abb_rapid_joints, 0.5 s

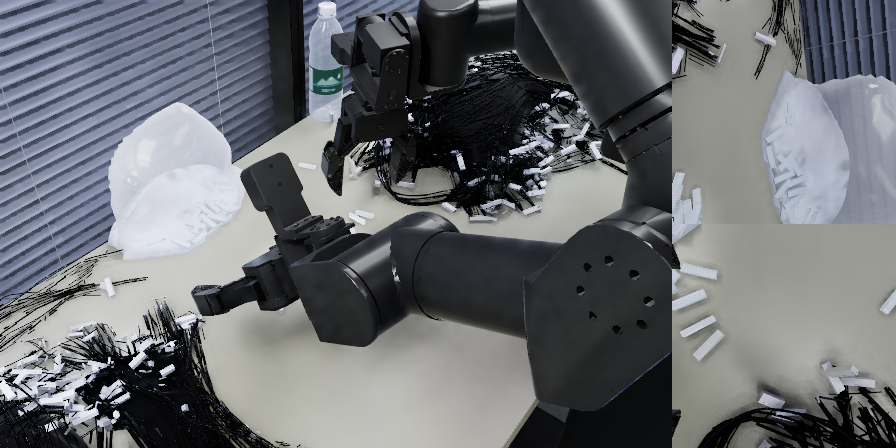R joints -10 -23 53 -104 -100 5 -87, 283 -53 72, 11 -5 -99, -50 -87 -1, 87. L joints 47 14 -2 -116 7 9 1, 270 236 97, 81 -11 -58, -14 -99 -2, 105. Camera -246 665 707, 49 -60 -63, -77 -63 0
T_ROB_R: MoveAbsJ [-10.2,-22.8,53.5,-103.9,-100.1,5.3,-86.9], vmax, fine, tool0;
T_ROB_R: g_MoveTo 86.6;
T_ROB_L: MoveAbsJ [46.6,13.7,-1.5,-115.9,6.7,9.0,0.6], vmax, fine, tool0;
T_ROB_L: g_MoveTo 105.2;

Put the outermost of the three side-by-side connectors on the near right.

T_ROB_R: MoveAbsJ [-5.3,-15.1,47.1,-95.3,-100.9,-21.7,-84.0], vmax, fine, tool0;
T_ROB_R: g_MoveTo 42.9;
